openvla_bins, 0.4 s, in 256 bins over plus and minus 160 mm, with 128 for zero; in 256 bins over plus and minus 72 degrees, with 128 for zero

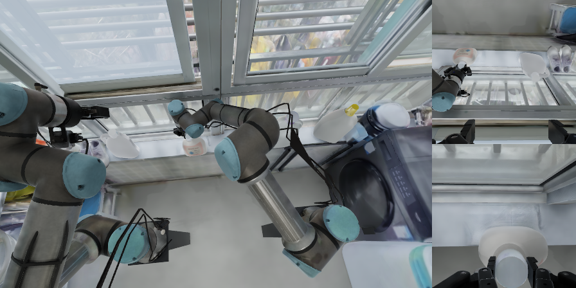R -160 -47 1245, 8 39 92, 99 -11 -4, 41. L -386 -86 661, -5 -6 100, -99 10 -4, 88. Camera 1339, -1 -40 -92

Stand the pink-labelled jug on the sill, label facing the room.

128 128 128 128 128 128 3 128 128 128 128 128 128 255
